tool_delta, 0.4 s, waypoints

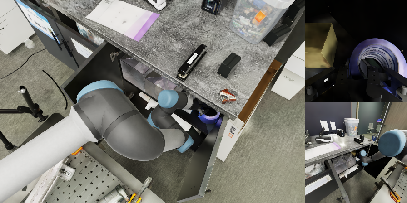R 263 988 467, 72 65 23, 30 0 -95, 23. Camera 713, 0 90 43, 100 0 0

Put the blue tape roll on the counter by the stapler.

R493497485496499503477
